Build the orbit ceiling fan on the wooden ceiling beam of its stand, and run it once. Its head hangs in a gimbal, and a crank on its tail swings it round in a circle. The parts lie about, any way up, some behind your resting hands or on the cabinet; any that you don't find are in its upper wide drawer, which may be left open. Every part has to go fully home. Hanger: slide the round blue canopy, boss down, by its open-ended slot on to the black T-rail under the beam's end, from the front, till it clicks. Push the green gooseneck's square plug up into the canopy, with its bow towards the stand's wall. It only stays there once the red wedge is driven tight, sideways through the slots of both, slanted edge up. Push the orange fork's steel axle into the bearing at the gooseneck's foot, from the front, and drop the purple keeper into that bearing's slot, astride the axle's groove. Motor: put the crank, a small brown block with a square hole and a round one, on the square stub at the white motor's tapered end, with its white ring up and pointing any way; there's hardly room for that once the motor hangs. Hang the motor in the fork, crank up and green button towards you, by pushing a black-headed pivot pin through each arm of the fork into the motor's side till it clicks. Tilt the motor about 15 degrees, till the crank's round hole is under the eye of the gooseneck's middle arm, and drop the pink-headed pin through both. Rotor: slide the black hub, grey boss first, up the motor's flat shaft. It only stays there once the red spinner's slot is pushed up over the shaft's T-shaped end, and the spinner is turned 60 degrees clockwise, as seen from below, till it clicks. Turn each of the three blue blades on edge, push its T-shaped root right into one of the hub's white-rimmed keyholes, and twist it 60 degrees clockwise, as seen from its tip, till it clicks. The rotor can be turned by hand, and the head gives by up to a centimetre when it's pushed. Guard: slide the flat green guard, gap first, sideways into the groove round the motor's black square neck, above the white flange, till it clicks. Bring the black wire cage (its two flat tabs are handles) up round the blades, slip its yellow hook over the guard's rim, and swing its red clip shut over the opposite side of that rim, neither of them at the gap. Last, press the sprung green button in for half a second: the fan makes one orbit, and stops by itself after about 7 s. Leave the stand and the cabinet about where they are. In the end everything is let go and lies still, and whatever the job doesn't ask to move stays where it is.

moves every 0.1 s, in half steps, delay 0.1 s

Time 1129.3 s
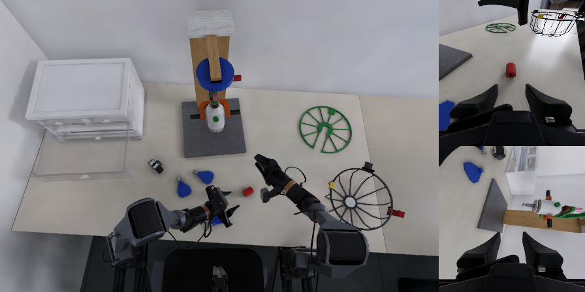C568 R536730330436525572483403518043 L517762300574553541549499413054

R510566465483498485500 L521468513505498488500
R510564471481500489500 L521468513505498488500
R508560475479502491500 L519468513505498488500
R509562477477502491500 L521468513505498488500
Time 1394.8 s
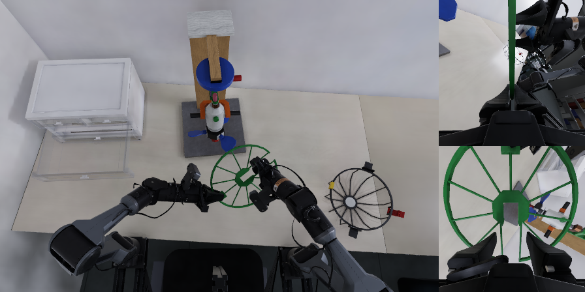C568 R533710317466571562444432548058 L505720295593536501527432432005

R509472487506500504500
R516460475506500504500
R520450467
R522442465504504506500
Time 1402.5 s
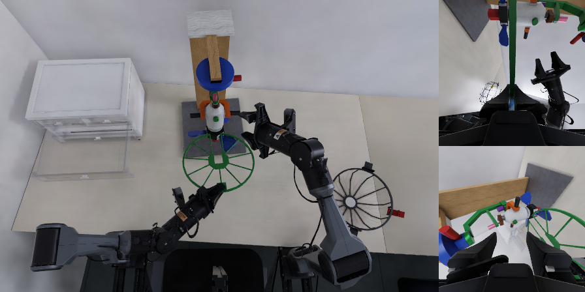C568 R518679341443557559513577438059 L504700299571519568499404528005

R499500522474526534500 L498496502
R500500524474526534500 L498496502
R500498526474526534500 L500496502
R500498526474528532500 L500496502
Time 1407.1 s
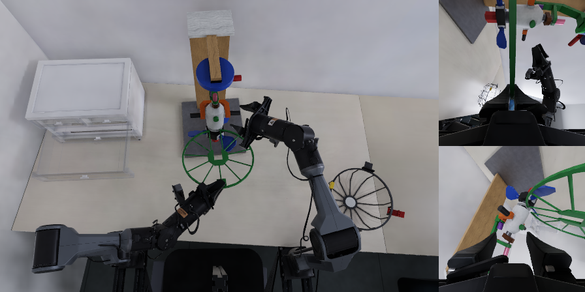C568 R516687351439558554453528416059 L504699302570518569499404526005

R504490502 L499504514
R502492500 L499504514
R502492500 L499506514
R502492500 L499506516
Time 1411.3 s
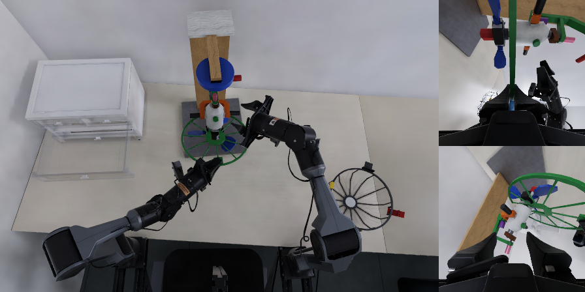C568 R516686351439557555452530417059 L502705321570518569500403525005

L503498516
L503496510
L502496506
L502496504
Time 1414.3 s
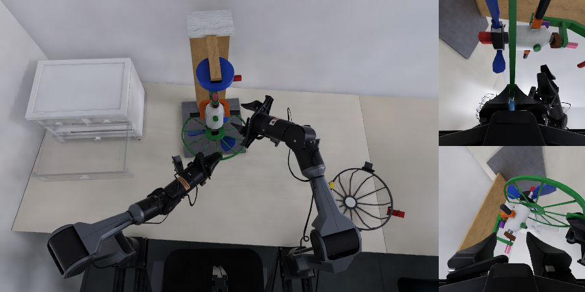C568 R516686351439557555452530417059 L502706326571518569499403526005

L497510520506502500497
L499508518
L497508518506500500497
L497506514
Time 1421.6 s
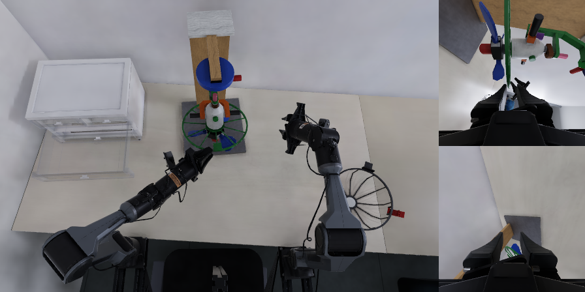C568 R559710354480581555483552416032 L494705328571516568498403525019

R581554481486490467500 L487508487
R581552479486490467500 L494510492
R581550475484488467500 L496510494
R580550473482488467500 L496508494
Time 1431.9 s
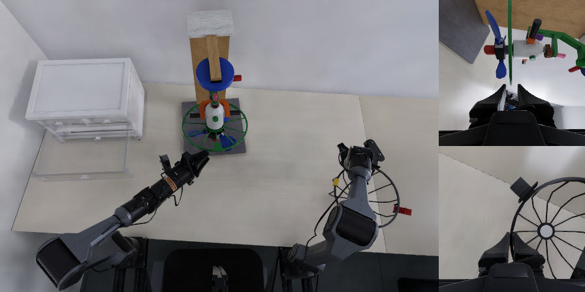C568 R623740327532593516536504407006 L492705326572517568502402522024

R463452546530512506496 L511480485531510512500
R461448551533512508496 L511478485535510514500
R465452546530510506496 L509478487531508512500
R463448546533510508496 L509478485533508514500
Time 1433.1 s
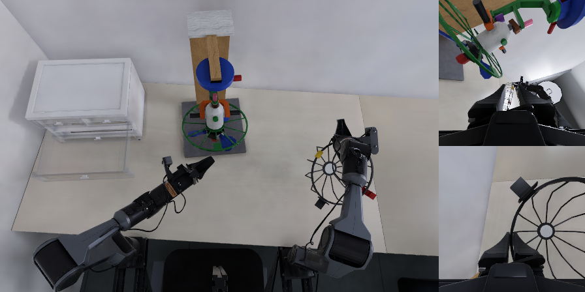C568 R605715344523582552514550415006 L496697319579501561524407471024

R456434533533508516496 L507478482535506512500
R454430531533506518496 L507478482537506512500
R456434527531506516496 L507480482533504510500
R453430525533506518496 L507480480535504510500
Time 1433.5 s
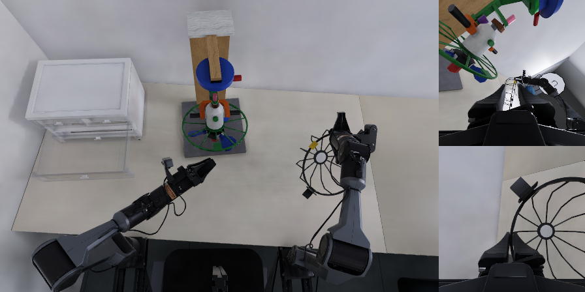C568 R599706347520576562506562422006 L496695317581496559528415456024

R451426523533506520496 L507480480537502510500
R455430521531504520496 L507480484535502510500
R453426517531504522496 L507480486535502510500
R451422515532504524496 L509480487535500510500
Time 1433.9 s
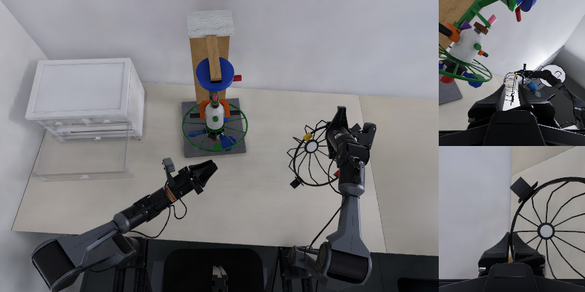C568 R591695350514567573496574432006 L498692314582490556533427439024

R455428513529502522496 L511482487533502510500
R454424509530502524496 L513484491533502510500
R450420507532502526496 L518484493535502512500
R454426505530502524496 L518486497533500512500
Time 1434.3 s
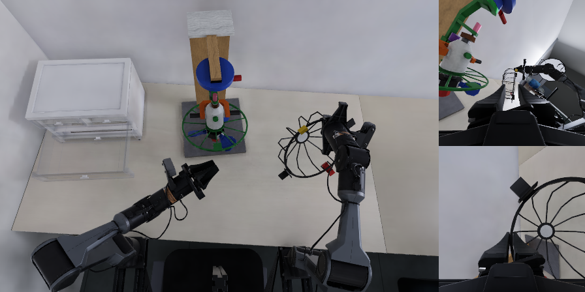C568 R583684350507559581486581443006 L499689312584485553536442427024

R454422503530502526496 L520486501533500512500
R452418499530500528496 L524482504535500514500
R456424497528500526496 L524482504533500512500
R455420493528498526496 L526484506535500512500
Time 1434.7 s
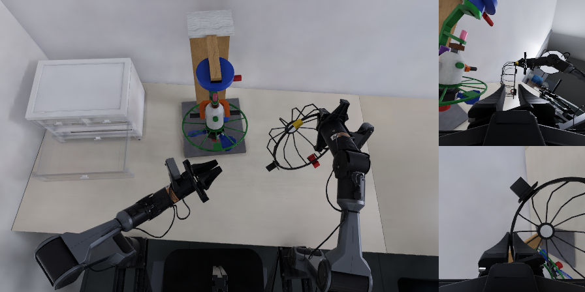C568 R577675349501550587476584452006 L501688312585483550539456419024

R457422491526498528496 L527486508533498512500
R459426491526498526496 L527486510531498512500
R472444496519500521496 L519490509521498509500
R478452497517500517496 L518492507518500505500
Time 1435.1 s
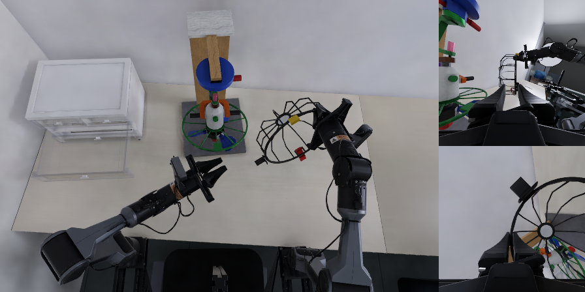C568 R570665347494540591466585461006 L505686312586481547542473413024

R480456495515500517496 L516494507516500505500
R480456495517498517496 L516492507516500505500
R482458495515500515496 L514492507514500505500
R484462497515500513496 L514492507512500503500
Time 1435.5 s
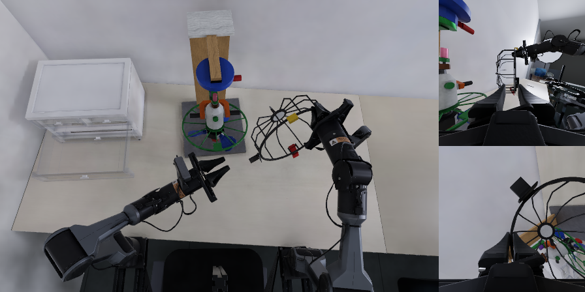C568 R567660345491535593460584464006 L507686313587481545542482411024

R488466499513500511496 L512494505510500501500
R490468501513500511496 L510494505510500501500
R490468501513500509496 L510494505510498501500
R488466499513500511496 L512494507510498501500
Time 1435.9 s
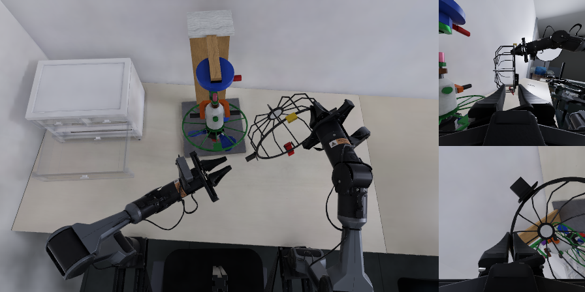C568 R565657344489532594457584467006 L508685313588480544542488410024

R490470501511500509496 L510494507508500501500
R494474502510500507496 L506494508
R496478502508500505496 L504494506
R498482504508502505496 L504496506
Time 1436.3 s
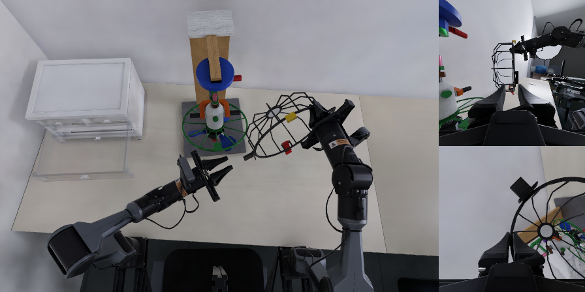C568 R564655344488530595455583468006 L509685313588480543542492410024

R498482504508502505496 L504494506
R498484504508502503496 L504494506
R500484504508502503496 L504496506
R500486504506502504496 L504494506
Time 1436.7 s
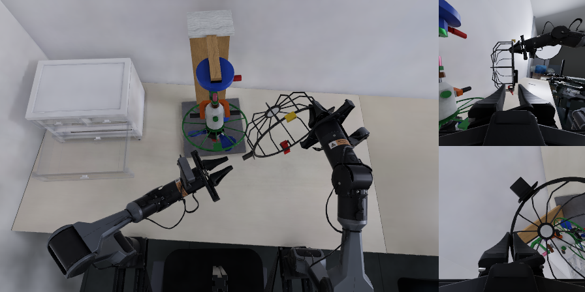C568 R564655344488529595454583468006 L509685313588480543542492410024

R500486506506502504496 L504496506
R500486506506502504496 L504496506
R500486506506500504496 L504494506
R500488506506500502496 L504496506
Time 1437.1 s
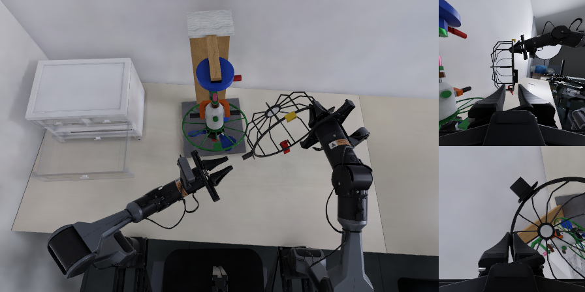C568 R564655344488529595454583469006 L509685313588480543542492410024

R500488506506500502496 L504496506
R500488506506502502496 L504496506
R502488506506502504496 L504494506
R502490506506502504496 L504494506
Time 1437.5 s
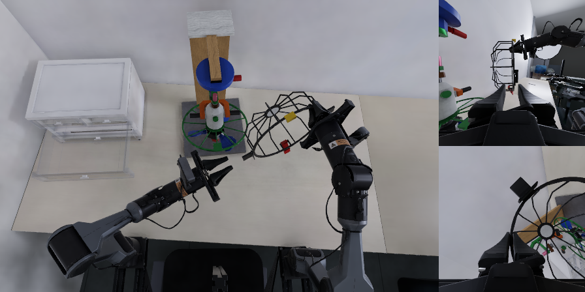C568 R564655344487529595454583468006 L509685313588480543542492410024

R502488506506502504496 L502496506
R502488506506502502496 L502496506
R502488506506502504496 L502498506
R502488506506502504496 L502498506
R502488506506502502496 L502498504
R502488506506502502496 L502496504
R502490506506502504496 L502496504
R502488506506502504496 L502498504
R502488506506502502496 L502496504
R502490506506502502496 L502496504
R502488506506502504496 L520496507498498496500
R502488506506502504496 L539494508
R502488506506502502496 L547494513
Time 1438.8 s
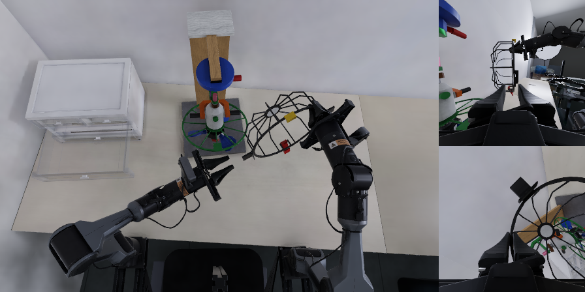C568 R564655344487529595454583468006 L511685313588480543542491410024

R502488506506502502496 L545494515498496496500
R502488506506502504496 L531498514
R500490506506502504496 L527498514
R502490506506502502496 L523498515
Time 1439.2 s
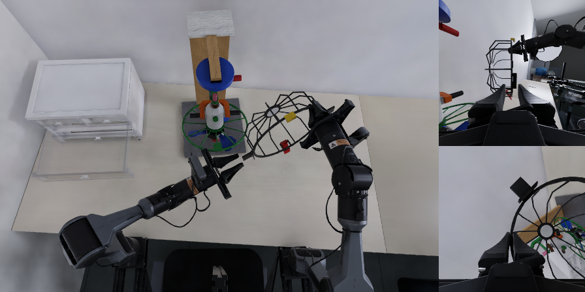C568 R564655344487529595454583468006 L517684315587478544543490410024

R502488506506502504496 L523498515
R502488506506502504496 L519502511
R502488506506502502496 L517502511
R502488506506502504496 L517502511
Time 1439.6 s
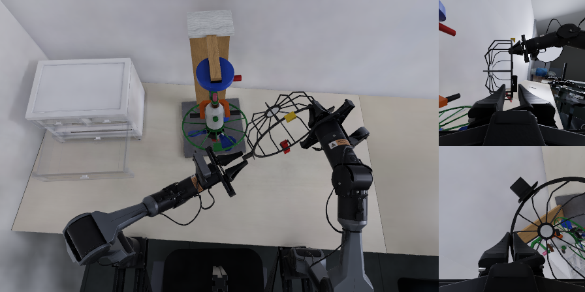C568 R564655344487529595454583468006 L520683316587477544543490410024

R502490506506502504496 L519500513
R502488506506502502496 L521500513
R502490506506502502496 L515502511
R502490506506502504496 L510504507
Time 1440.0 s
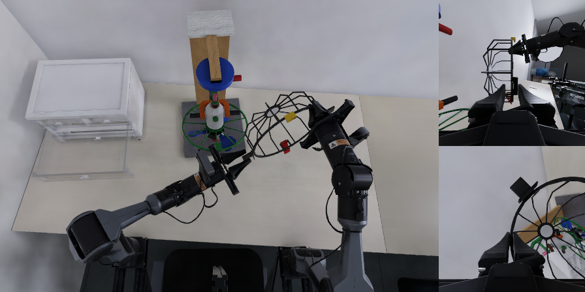C568 R564655344487529595454583468006 L522682317587477544543490410024

R502488506506502504496 L506504506
R502488506506502502496 L506504504
R502490506506502502496 L504504504
R502488506506502504496 L504504504
R502488506506502504496 L504504506
R502488506506502502496 L504504506
R502488506506502502496 L504504504
R502488506506502504496 L504504506
R500490506506502504496 L504504506
R502490506506502502496 L504504504
R502488506506502504496 L504504506
R502488506506502504496 L504504506
R502490506506502502496 L506506506
R502490506506502502496 L508508507
R502488506506502504496 L508506507
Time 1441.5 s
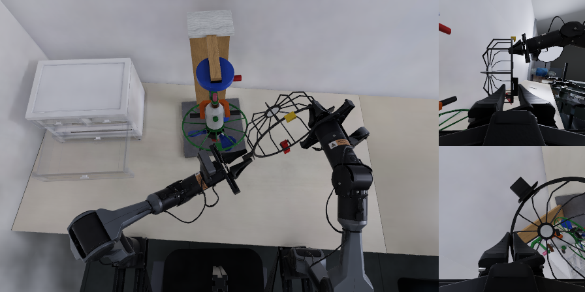C568 R564655344487529595454583468006 L523682318587478544543490410024

R502488506506502504496 L506504506
R502490506506502502496 L504502504
R502490506506502502496 L504502504
R502488506506502504496 L504502504
R502488506506502504496 L504502504
R502490506506502502496 L504502504
R502490506506502502496 L502502504
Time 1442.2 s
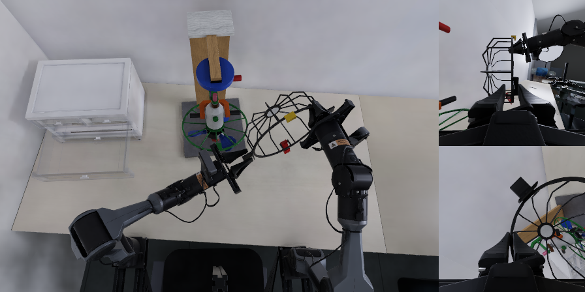C568 R564655344487529595454583468006 L523683318587478544543490410024

R502488506506502504496 L502504502
R502488506506502504496
R502490506506502502496
R502490506506502502496
R502488506506502504496
R502490506506502504496 L500502502500500500477
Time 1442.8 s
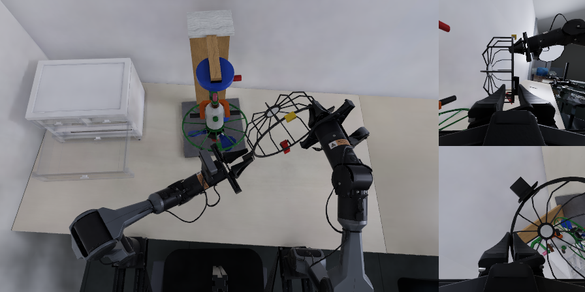C568 R564655344487529595454583468006 L524683318587478545543489411024

R502490506506502502496 L500500500500500500477
R502488506506502502496 L500500500500500500490
R502490506506502504496
R502490506506502504496
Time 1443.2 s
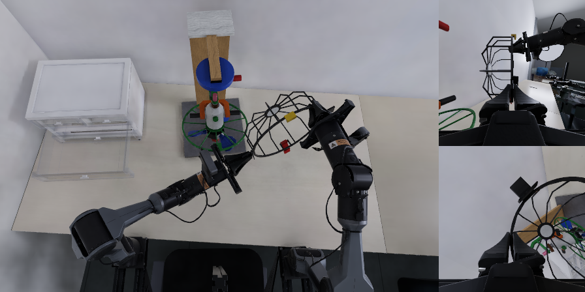C568 R564655344487529595454583469005 L524683318587478544543490410005

R502490506506502502496
R502490506506502502496
R502490506506502504496
R502490506506502504496
R502490506506502502496
R502490506506502502496
R500490506506502504496
R502490506506502504496
R502490506506502504496
R502490506506502502496
R502490506506502502496
R502490506506502504496
R502490506506502504496
R502490506506502502496
R502490506506502502518
R502490506506502504518
R500490506504502504512
R500492506 L498494498
R500494506 L498492498
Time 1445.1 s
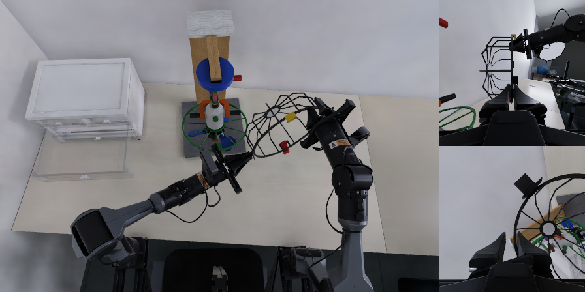C568 R564654344487528595454583469022 L524684318587480545544489411005

R500494506 L498492498
R502494506 L498492498
R502494506 L498492498
R504492496 L498492498
R507490486 L498492498
R510486467 L500492498
R511484455 L500494498
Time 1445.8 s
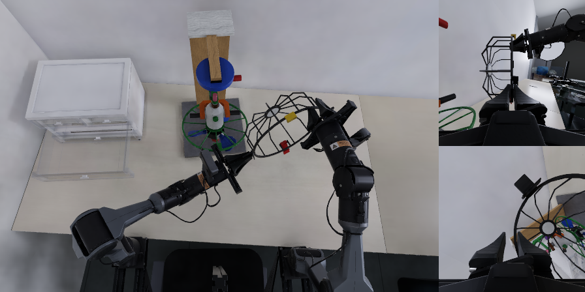C568 R564652341487527595453583470022 L524684318587480545543490411005

R515490453502504496500 L500496498
R521498459502506494500
R537522482499510484500 L510502505486500493497
R550538503499516476500 L521506511471502486497
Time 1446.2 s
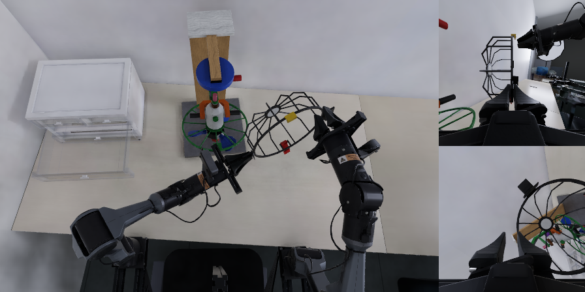C568 R567649333490525596455585474022 L524684319587479545544489411005

R558548522498518466500 L531512514461502480497
R564548534501520458500 L537516514457504479497
R560542536505516452500 L537518512457502479497
R556542537505514450500 L537520512457502479497
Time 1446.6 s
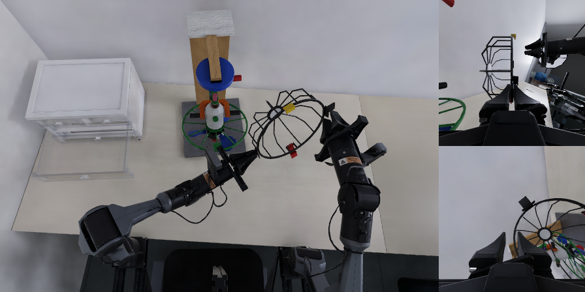C568 R576656335505526597472593477022 L529687321585481549541464416005

R546542535503510450500 L537522510457502479497
R540544536503508450500 L537522508457502479497
R530544536501502448500 L538524506457502479497
R520542535501500448500 L538526504457502479497
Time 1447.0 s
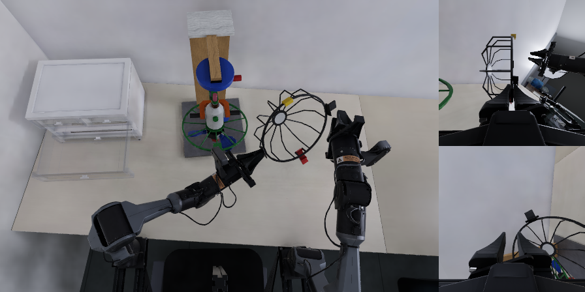C568 R583661339516521596497598479022 L535691323583484554535440428005

R510542531501494448500 L538530502456502477497
R502542530501492450500 L538530502456502477497
R492544529501488450500 L536534498457500479497
R486546529499486450500 L532534496457498479497
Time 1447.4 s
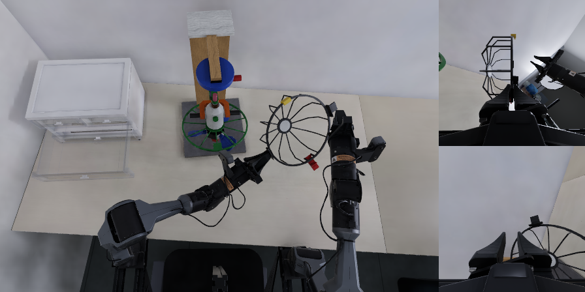C568 R585666342518516597521596480022 L540697323581487558528423443005

R478548525499482450500 L524538493457496479497
R473550524499482450500 L516542493457496479497
R471550522501482450478 L503546492459494481497
R471550520501482450478 L496544492459492481497
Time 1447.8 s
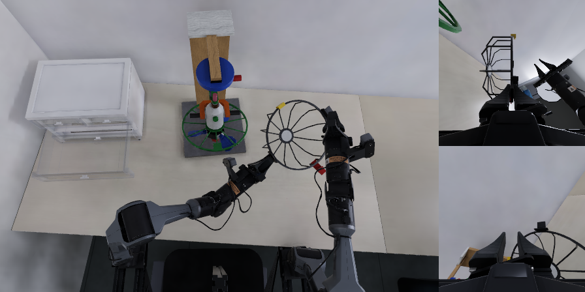C568 R582672344513511598551584484008 L543705322577495564520407469005

R469550516501482450492 L483546489461490480497
R469550512503484454500 L473552488461488482497
R462552508503480456500 L459560489459486485497
R456554507503478456500 L451562489459484485497
